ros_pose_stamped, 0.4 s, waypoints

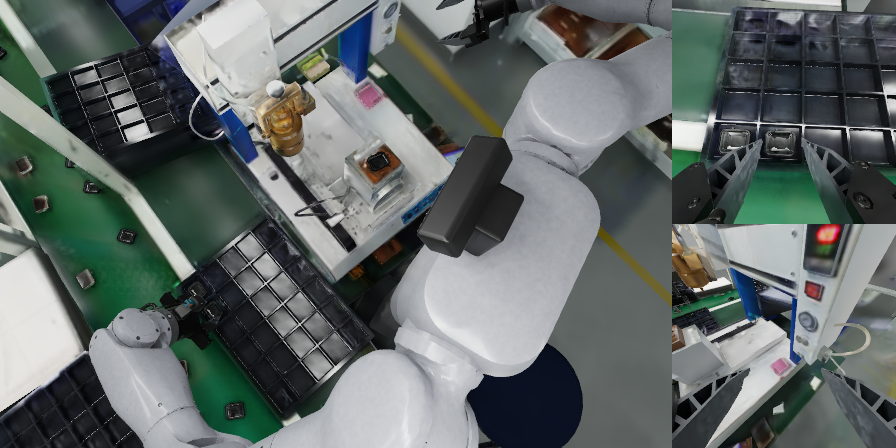R 248 -506 233, 71 38 -59, 47 -88 0, 82. L 378 256 4, -10 -40 -91, -97 24 0, 46. Camera 97 167 1010, 14 -23 -96, -85 -52 0
right_pose: {position: {x: 0.2478, y: -0.5057, z: 0.2327}, orientation: {x: -0.865, y: -0.215, z: -0.440, w: 0.109}}
right_gripper: {position: 0.0821}
left_pose: {position: {x: 0.3783, y: 0.2560, z: 0.0043}, orientation: {x: 0.603, y: -0.770, z: 0.130, w: 0.167}}
left_gripper: {position: 0.0456}

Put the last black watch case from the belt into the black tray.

left_pose: {position: {x: 0.3027, y: 0.3281, z: 0.0181}, orientation: {x: 0.751, y: -0.626, z: 0.161, w: 0.133}}
left_gripper: {position: 0.0540}
